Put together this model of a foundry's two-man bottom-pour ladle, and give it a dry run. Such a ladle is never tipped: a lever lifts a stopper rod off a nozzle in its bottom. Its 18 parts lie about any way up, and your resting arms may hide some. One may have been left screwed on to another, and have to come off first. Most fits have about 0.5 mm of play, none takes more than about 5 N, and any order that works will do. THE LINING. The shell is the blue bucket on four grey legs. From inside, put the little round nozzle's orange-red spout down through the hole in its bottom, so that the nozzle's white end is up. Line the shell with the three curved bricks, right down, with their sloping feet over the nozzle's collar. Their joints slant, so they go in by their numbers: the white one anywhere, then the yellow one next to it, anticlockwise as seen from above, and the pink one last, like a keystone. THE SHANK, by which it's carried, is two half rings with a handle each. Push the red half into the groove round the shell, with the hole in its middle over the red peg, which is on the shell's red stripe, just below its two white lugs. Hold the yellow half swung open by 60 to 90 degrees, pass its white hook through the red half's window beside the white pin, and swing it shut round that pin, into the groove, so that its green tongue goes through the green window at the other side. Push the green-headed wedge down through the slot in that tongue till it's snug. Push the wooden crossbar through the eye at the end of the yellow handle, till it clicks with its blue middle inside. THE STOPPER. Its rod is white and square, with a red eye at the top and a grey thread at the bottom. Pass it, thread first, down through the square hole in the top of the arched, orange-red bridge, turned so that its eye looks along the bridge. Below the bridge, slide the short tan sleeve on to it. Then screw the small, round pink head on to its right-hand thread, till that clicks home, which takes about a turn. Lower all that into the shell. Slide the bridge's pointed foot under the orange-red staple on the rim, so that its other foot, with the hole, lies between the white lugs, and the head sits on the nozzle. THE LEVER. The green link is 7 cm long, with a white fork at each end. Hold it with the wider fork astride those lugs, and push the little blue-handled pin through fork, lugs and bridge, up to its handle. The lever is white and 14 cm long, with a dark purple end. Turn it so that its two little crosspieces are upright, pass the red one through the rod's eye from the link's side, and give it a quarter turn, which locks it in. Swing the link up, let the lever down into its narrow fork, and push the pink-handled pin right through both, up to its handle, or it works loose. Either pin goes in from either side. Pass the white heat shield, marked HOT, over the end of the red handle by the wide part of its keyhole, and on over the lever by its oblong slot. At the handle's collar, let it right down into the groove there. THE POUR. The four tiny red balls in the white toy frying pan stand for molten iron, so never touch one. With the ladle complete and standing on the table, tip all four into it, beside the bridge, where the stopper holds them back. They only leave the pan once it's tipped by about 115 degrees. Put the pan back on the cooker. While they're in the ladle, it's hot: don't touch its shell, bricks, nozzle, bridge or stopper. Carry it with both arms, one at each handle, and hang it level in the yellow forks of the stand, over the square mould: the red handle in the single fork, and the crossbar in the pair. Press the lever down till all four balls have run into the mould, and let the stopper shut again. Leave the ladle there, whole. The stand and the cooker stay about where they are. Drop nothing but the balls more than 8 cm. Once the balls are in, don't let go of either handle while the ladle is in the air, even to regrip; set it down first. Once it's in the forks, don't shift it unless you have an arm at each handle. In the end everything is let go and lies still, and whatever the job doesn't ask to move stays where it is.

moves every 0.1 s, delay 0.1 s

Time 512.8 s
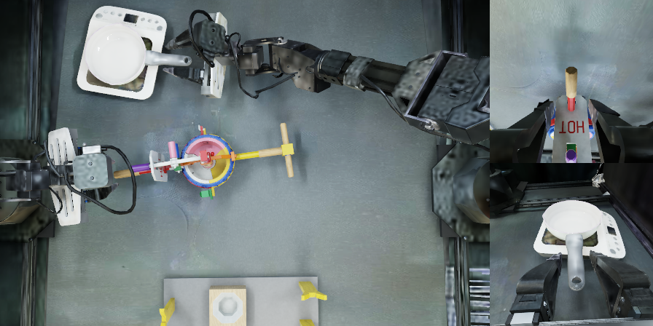C586 R462698313405529508508500600039 L443688257549587508484500599035

R506491499
R512483499
R520474500500502500500
R525471502498503500500
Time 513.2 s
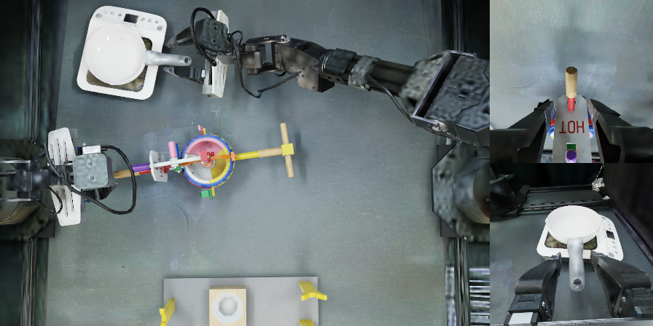C586 R464693313404528508508499600039 L443688257549587508484500599035

R529473510499515493496
R533478517500526486500
R535495504509520475500
R533511483515508467500
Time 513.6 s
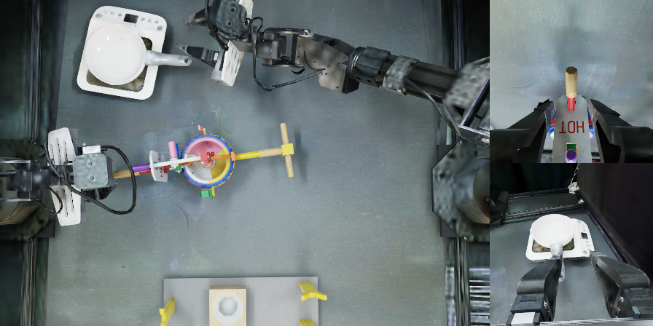C586 R475681320413538531530492595037 L443688257549587508484500599035

R536519473518498461500
R540519474519495460500
R547519466509495461500
R551520457501496462500
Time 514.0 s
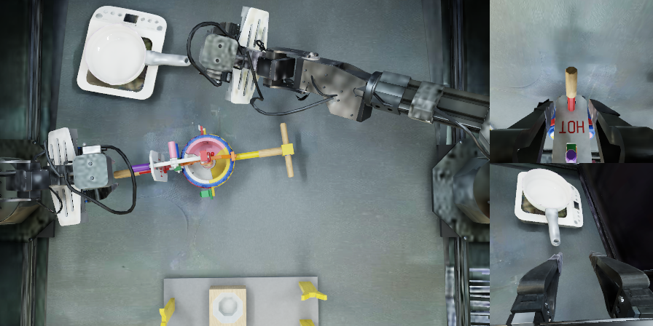C586 R486683314431561540519462591037 L443688257549587508484500599035

R549522443489496467500
R545522434483496471500
R541519429479494476500
R538516427477492478500
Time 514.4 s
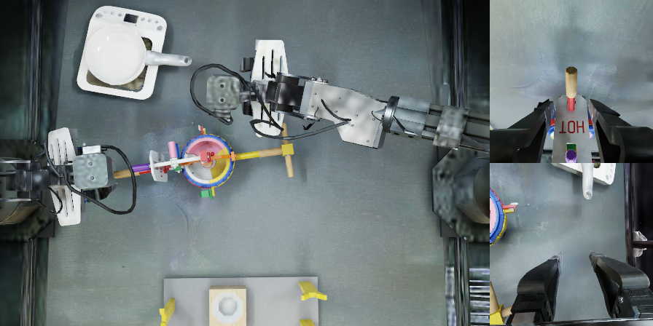C586 R502687296457585530501467594037 L443688257549587508484500599035

R532511424475491483500
R528507423473491486500
R518506447482494491500
R511507472491496494500
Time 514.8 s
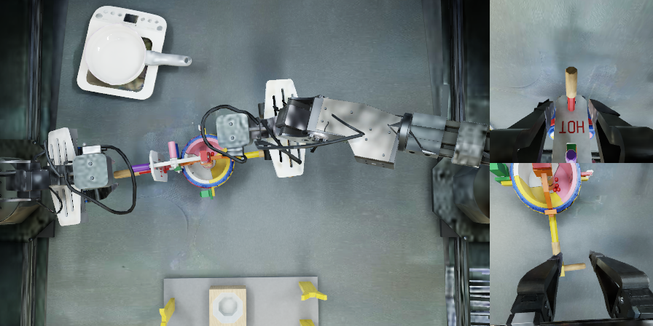C586 R512687271471596499488497599037 L443688257549587508484500599035

R507510489497498496500
R506510494499498496500
R505510495499498497500
R505509496499498497500
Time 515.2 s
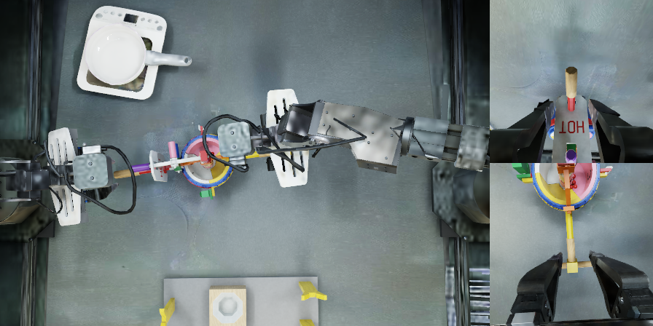C586 R512687269472596497488499599037 L443688257549587508484500599035

R504509496499498497500
R503507497
R502506498
R501504499
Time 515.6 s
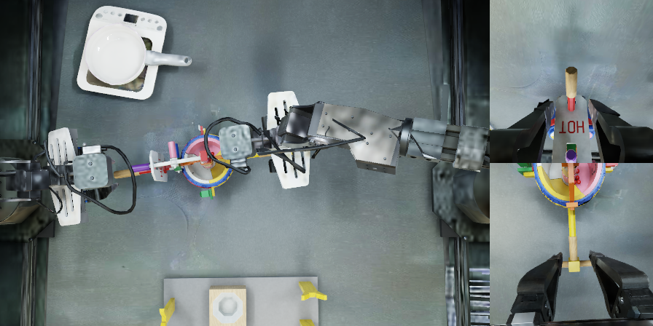C586 R513689269474597496486500599037 L443688257549587508484500599035

hold
hold
hold
hold
